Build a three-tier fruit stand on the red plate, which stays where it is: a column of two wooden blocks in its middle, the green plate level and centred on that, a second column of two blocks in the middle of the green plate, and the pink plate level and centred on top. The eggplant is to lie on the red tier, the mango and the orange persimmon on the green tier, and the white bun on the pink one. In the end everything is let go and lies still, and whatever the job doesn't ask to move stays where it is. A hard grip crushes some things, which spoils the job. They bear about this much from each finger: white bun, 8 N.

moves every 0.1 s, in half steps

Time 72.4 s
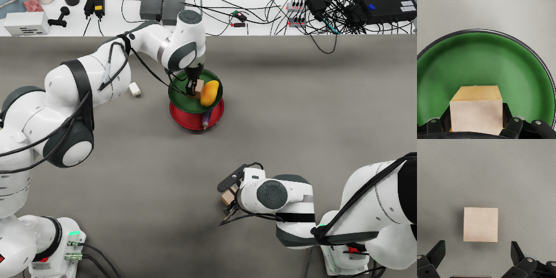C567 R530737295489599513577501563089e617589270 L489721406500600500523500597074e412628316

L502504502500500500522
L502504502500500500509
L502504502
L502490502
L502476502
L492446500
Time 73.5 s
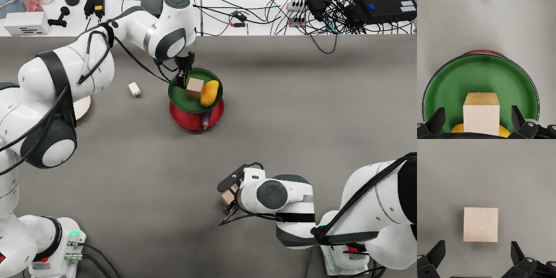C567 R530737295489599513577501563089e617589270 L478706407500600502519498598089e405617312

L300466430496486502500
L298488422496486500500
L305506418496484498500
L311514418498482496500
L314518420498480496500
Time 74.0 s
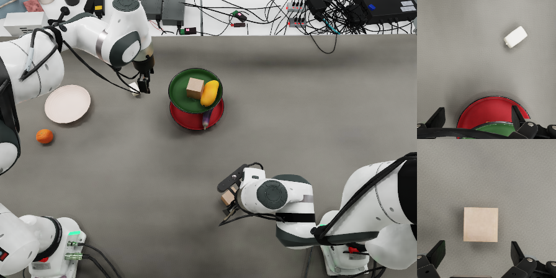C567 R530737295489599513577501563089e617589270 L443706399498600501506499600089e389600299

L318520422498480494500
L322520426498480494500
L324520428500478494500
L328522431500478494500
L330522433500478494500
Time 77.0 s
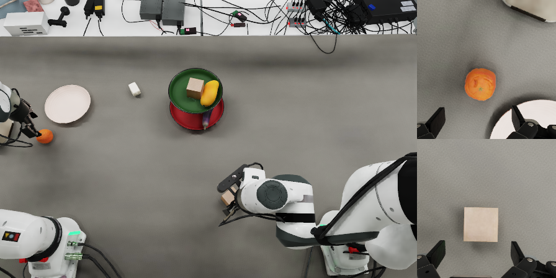C567 R530737295489599513577501563089e617589270 L330737367500600500459500591089e361592286

L496500502
hold
hold
hold
L496516498
L492530498
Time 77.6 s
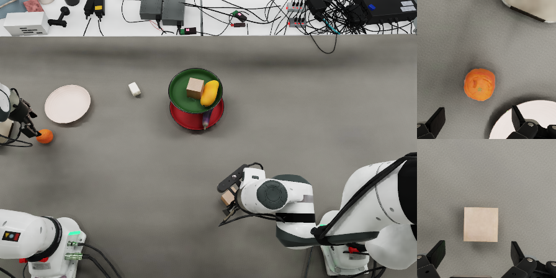C567 R530737295489599513577501563089e617589270 L330737367501600500459500591089e361592287

L486560496
L480584493
L482594491
L486592490
L492572492
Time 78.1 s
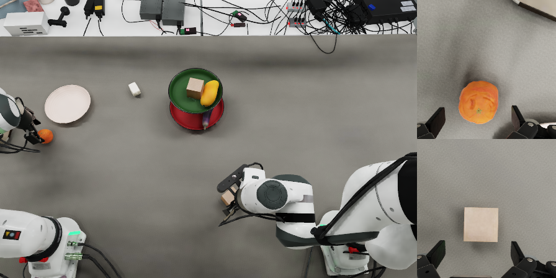C567 R530737295489599513577501563089e617589270 L327751365501600500458500591089e362596298

L496552496
L500526502
L502510504
L504500506502502500492
L506496504502502500491
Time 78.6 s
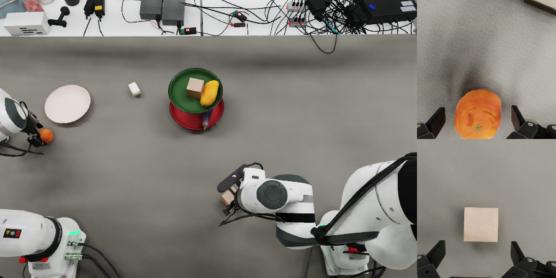C567 R530737295489599513577501563089e617589270 L326756365500600499459501591085e362600304

L506496502502500500484
L506498502502500500491
L506498500502500500486
L506498500502500500494
L504498498500500500488
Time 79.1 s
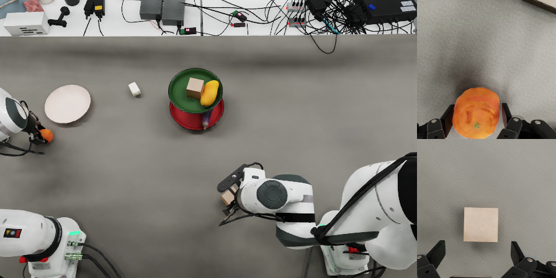C567 R530737295489599513577501563089e617589270 L326756366500600500459500591066e362600304

L502498496500500500494
L502498494500500500481
L502498494500500500487
L502498494500500500460
L502498494500500500460
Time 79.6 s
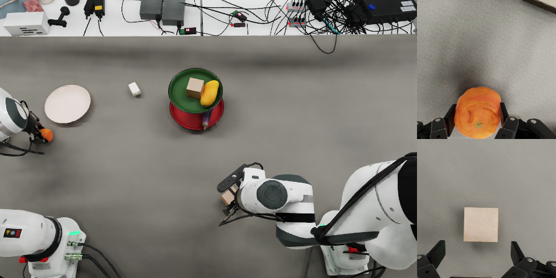C567 R530737295489599513577501563089e617589270 L326756366500600500459500591060e362599303

L502498496500500500460
L502498496
L502484496
L502470496
L516442501
L530416507
L573400520498504498490
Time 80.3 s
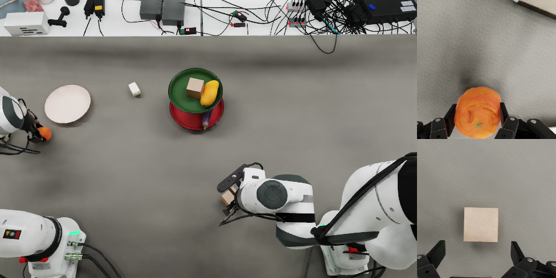C567 R530737295489599513577501563089e617589270 L328750366499600500460500592060e362597298

L611394532500508498490
L643402539500512498490
L657414543500514500490
L661424543498518500490
L659432547496520502490
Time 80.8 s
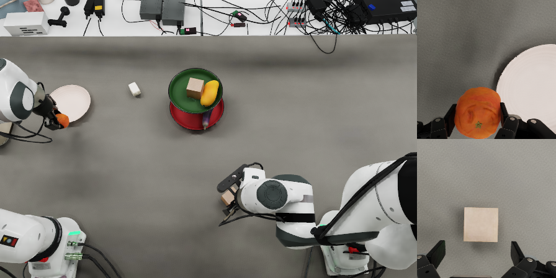C567 R530737295489599513577501563089e617589270 L356734374502600502470499595060e365591285

L654434553496522504490
L650434559496522506490
L648434563498524506490
L648434563498524508490
L648436565498524508490
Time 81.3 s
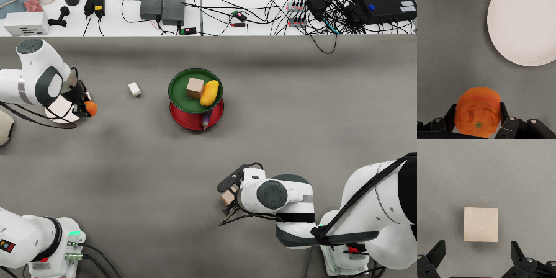C567 R530737295489599513577501563089e617589270 L387722382503600502486499599060e370591283

L648440567496524508490
L650448571496526508490
L652456577496526508490
L658464579496524508490
L662470581496522508490
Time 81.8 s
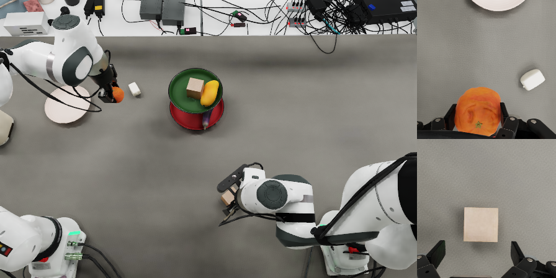C567 R530737295489599513577501563089e617589270 L417709391503600502506498600060e377593287

L668474581496520508490
L669476581496518508490
L669486581496516508490
L668494581496514508490
L654512577496512508490
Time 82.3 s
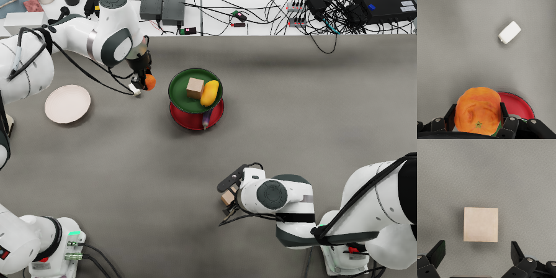C567 R530737295489599513577501563089e617589270 L448703401504600501520498598060e389600299

L644524573496508508490
L620544562498504508490
L604556553498502508490
L575564538498498510490
L553568528498496510490
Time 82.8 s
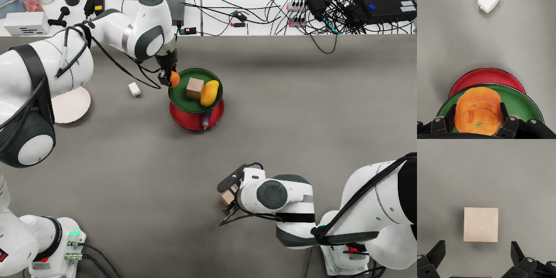C567 R530737295489599513577501563089e617589270 L468709408504600500525499597060e400612310

L531558519500496510490
L520546515500496508490
L512528514502496508490
L509518516504496506490
L509512516504496506490
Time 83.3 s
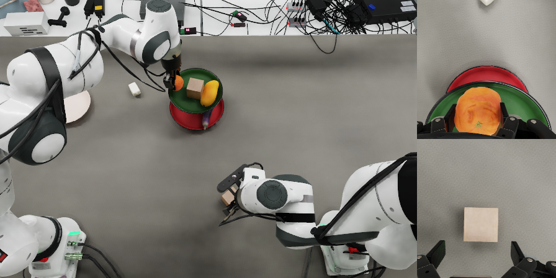C567 R530737295489599513577501563089e617589270 L470714408503600499525501597060e402616313

L509512516504496506490
L508512514504496506490
L508514514502496506490
L508514512502498506490
L506512510
L502508506
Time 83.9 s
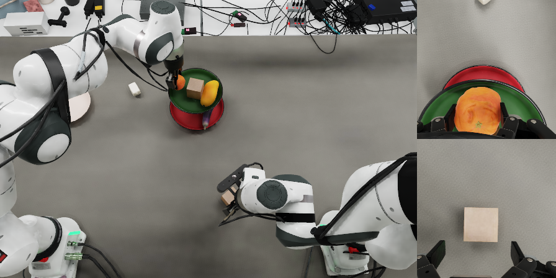C567 R530737295489599513577501563089e617589270 L472716410501600500523500597060e404618314

L496502502
L492496500
L492494498
L494494496
L496496496
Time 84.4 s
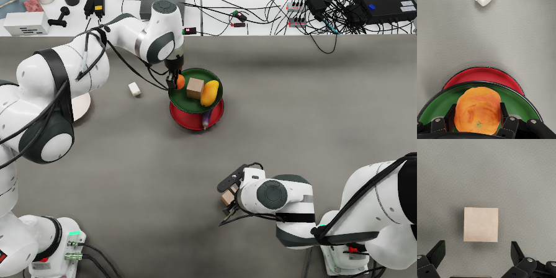C567 R530737295489599513577501563089e617589270 L471716411500600500523500597060e404619315

L498498494
L498498494
L498498496
L498498496
L496498496
L496498496
L496498496
L498498496
L498498496
L498498496
L498500496
L498500496
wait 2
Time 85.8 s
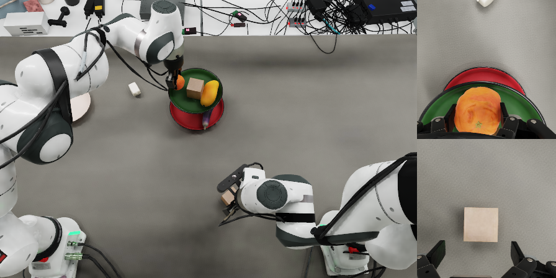C567 R530737295489599513577501563089e616589270 L471716410500600500523501597060e404618314

R496512504 L504508500
R492524508 L508516498
R485552516500502500500 L512526498
R477580519 L518532501
R473596517492506502500 L520534505
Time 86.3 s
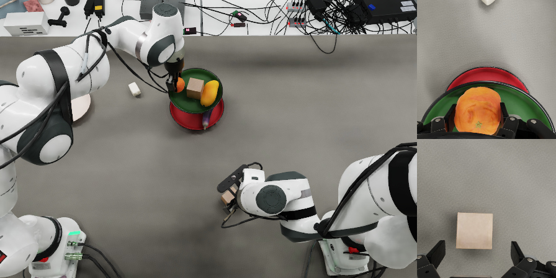C567 R531740299489598519577496564089e613590274 L471718408499600499524502597060e405618314

R472602509488506502500 L522536507
R474590499486504502500 L522536511
R476572491486502502500 L522534513
R479548483490502502500 L520528515
R481528479492500504500 L517522517
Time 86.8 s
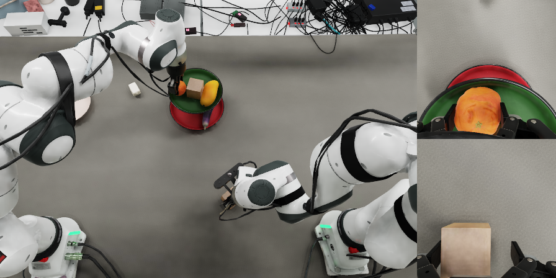C567 R529752302490598516578497563089e601595287 L472721407499600498525502597060e405619314

R485516478494500504490 L515516517
R489510478494500504490 L513514518
R491510480494500504481 L513514518
R493510482494502504490 L513514518
R495512484494502502485 L513514516502496498516
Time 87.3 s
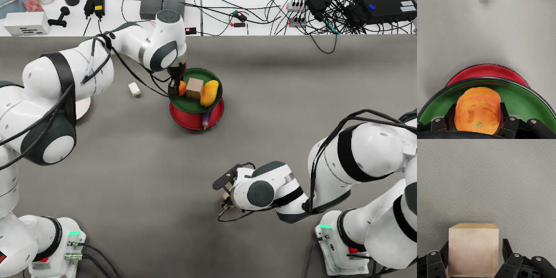C567 R528752301489598515578499563068e600596288 L473722407499600499525501597060e406619314

R496512488494500502494 L512510512502496498516
R498510492496500500489 L508506510500498500516
R498506496498500500494 L506502506500498500511
R498502502500500500482 L504498504
R498500502500500500486 L500496500
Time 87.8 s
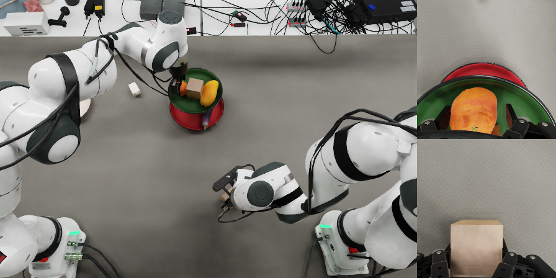C567 R527754299489598513578500563059e599597289 L475724409500600500523500597076e407622315

R498500502500500500460 L498482496
R498500502500500500460 L496470494
R500486502500500500460 L486444492
R500474502 L476420489
R498444512 L431408482492512502468
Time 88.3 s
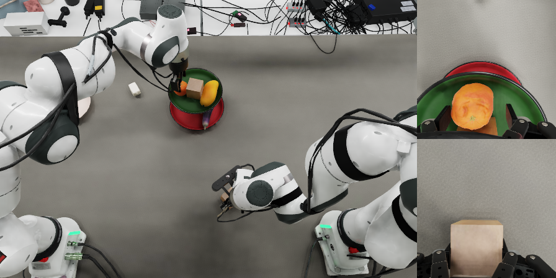C567 R526753299489599512578502562059e600596288 L474718410500600500523500597076e406620315

R495416522502496500490 L391402475488524504468
R492386558506490500490 L347420469480544507469
R493366590510486498490 L321442462474558509486
R492360618512482498490 L317478456470568513500
R486364630510478498490 L325504454467572517500
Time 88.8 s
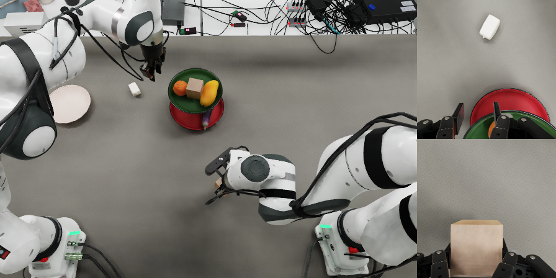C567 R520737312487599510574503567059e608592282 L448706409492599489548514587044e397613314

R480372633506474498490 L345524453467576519500
R474382633502470496490 L359536454469578521500
R468392635500468496490 L371542456471578523500
R462396633498466498490 L375548460473578525500
R454406631496464498490 L377552462477578527500
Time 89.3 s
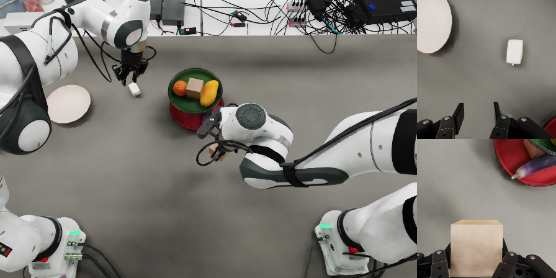C567 R514715340486598513560498580059e612591282 L421713405468593481576537553044e394613315

R446416628494462500490 L377556464477576529500
R438430630492462500490 L373562466481576529500
R432438634490462500490 L371564466485578530500
R428448638490464500490 L365566462487576530500
R421452642490464502490 L361564456489574530500
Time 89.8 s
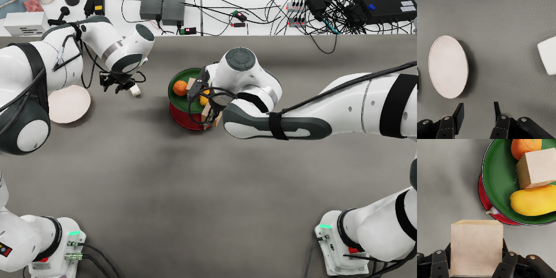C567 R506702368485598510541497591059e607596295 L398727405441580495580559512044e393612315

R422458640490468502490 L367558452491566524500
R422462638492470502490 L378554448491558520500
R426470628492474500490 L396548449492546514500
R430474618494476500490 L412544451494538510500
R437488600496480500490 L437542458494526504500
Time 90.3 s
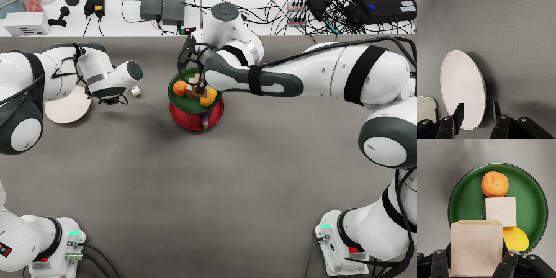C567 R496699395484599506529499596059e597609313 L377740402431571513570570488044e391610313

R441498586496484502490 L455540463496516502500
R454514555498488500490 L475530469498510500500
R463524529498490500490 L487526476498506498500
R470520505498490500490 L493520480
R474510489498490500490 L493516482
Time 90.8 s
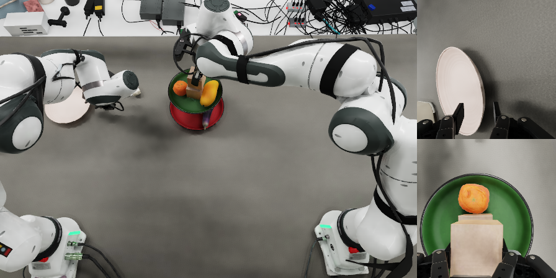C567 R492707407484599504528501596059e591621323 L374744400431571515569571485044e390610313

R478490485500490500490 L493510484
R480478485502490502490 L493508484
R483478483500490500490 L493506484
R484478485500490500490 L494502486
R484478485500490500490 L496498492
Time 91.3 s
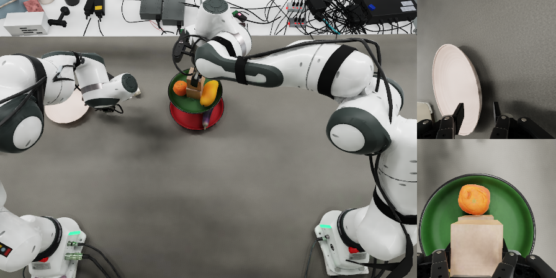C567 R491707407484599504527501596059e590622323 L373747398432571515569570483044e390610313

R484478485500490500490 L498492496
R486480486500492500490 L500490498
R492484488 L500490498
R498490492 L500492498
R502496496 L500494498
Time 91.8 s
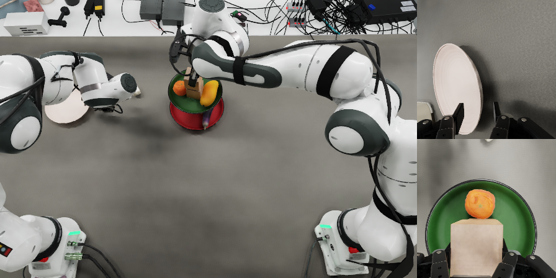C567 R489705405484599504523500597059e589622323 L373746398432572516570570483044e390610313

R504498498
R504498496
R502498496
R500498494
R500498494
R500498494
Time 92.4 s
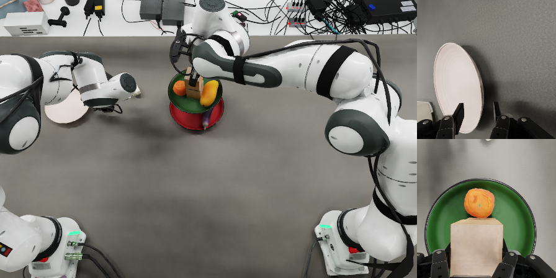C567 R489705405484599504523500597059e589622323 L373745397432572516570570484044e389609312

R500498496
R502498496
R502498496
R502498498
R504498498
R504500498
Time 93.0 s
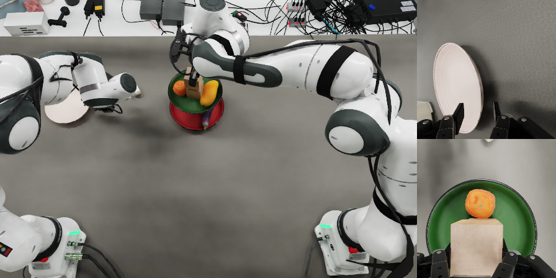C567 R489704405483599503523501597059e589622323 L373745397432572516570570483044e389609313

R504500498
R504502498
R504502498
R506506498 L492510504
R508510498 L482518505
R508512498 L470530509
R506512500 L464540509
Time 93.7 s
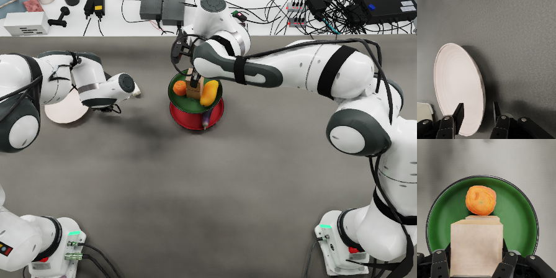C567 R490706404484599502523501597059e590621323 L371746398432572516570570483044e389610313

R502508502 L462546509
R498504504 L464544509
R496502504 L470538509
R494500504 L476532511
R496500504 L482524513
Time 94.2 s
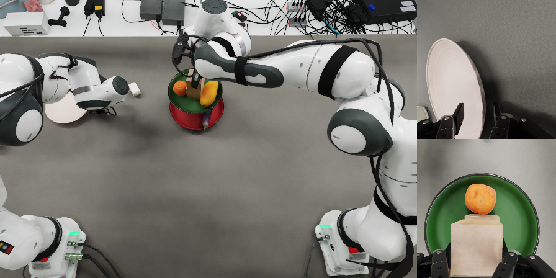C567 R491707404484599503523501597059e590621323 L365752398432572515570569481044e388612317

L486520514
L492516514506498502488
L494512514506498502488
R498500500500500500530 L498510512506498500482
R498500500500500500530 L498510512504498500493
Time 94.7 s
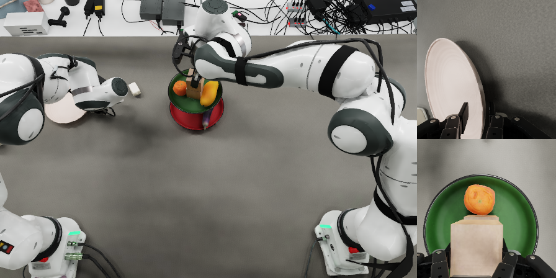C567 R490707405483599503523501597064e590621323 L364753398433572516570569481029e387613318

R498500500500500500530 L498510512504498500489
R498500498500500500521 L496508510504496502494
R498502498500500500507 L498508510504498502490
L500506510504498502495
R498490498 L502504506502500502480
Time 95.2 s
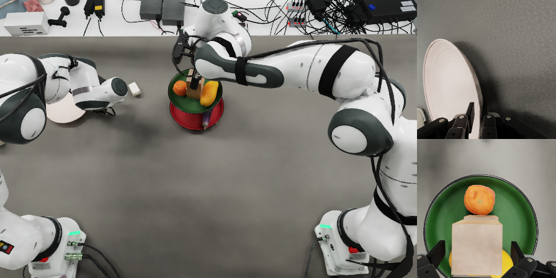C567 R490706405483599504523500597089e591620322 L363755400432572516570569483015e388614318

R498478498 L502500504502500502485
R500446498 L502498502500500500486
R502420498 L502496498500500500494
R536400503 L502496498500500500494
R566390510496500496500 L502498498500500500494
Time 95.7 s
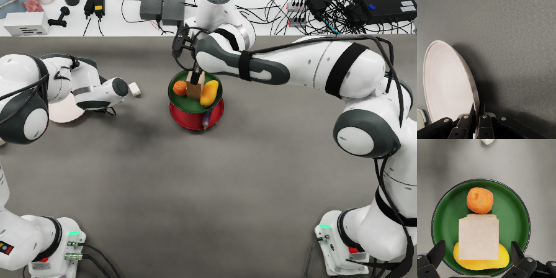C567 R492696405483598505523499597089e593617320 L363755400432571516569570483007e389614319

R611422518496500494500 L502484498
R645458525496500494500 L502470498
R667502523494500492500 L512438496
R678532516494500490500 L520408493498502500494
R676546514496500490500 L551374484498506500494
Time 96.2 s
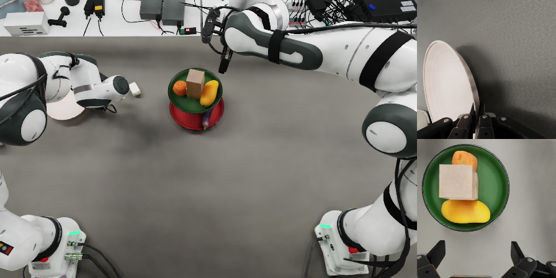C567 R519690411487599502523501597089e604608317 L365750403432571519569571484007e389612316

R670546513498500490500 L581352475494510500494
R668544513498502490500 L609346459492514500494
R666538515498502490500 L626350450492518500494
R666536517498500490500 L630360446490522500494
R663534519500500490500 L628368446490526500494
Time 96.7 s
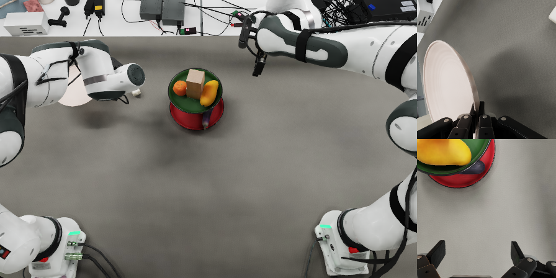C567 R552699415494600500523502597089e614602313 L389724402434570528566571478007e389602302

R657532519500500492500 L624374448490528500494
R651530519500500492500 L620374452490528500494
R637528518500500494500 L621376456488530500494
R625524518 L625376460488530502494
R606520517502500496500 L631380464490532502494
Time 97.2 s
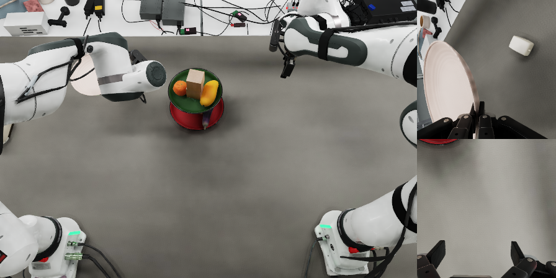C567 R580706419498600499523502597089e621600312 L416702398442570541561571464007e388596291

R592516515 L637386466490532502494
R574510512502500496500 L641396466490532502494
R562508512 L645404469490532504494
R546502511 L649416469490530504494
R536500511 L655426471490530504494
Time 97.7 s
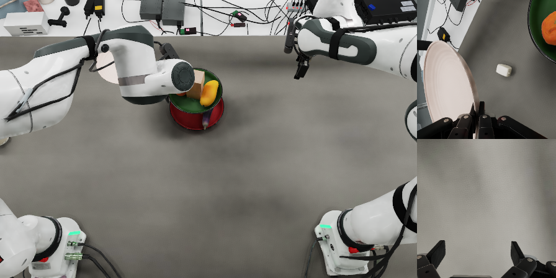C567 R593709421499600499524502597089e623600312 L445683393452570553551572453007e392596286

R522496509 L663448473488528504494
R512494506 L671468477488526506494
R506494506 L673490481488522506494
R504492506 L673504485488520506494
R504492506 L660514491488516506494
